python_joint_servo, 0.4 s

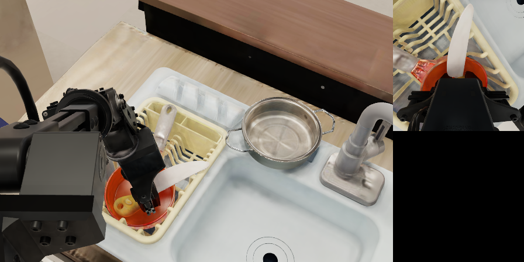R joints 30 0 45 -14 52 79, 202 72 67, 2 -24 -97, -65 -74 17, 19. Camera -21 -126 614, 50 29 -82, 49 -87 0
arm.servo_j([0.526, -0.006, 0.784, -0.244, 0.900, 1.385])
arm.gripper.move(0.019)

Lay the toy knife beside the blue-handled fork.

arm.servo_j([0.513, -0.053, 0.760, -0.223, 0.967, 1.354])
arm.gripper.move(0.000)
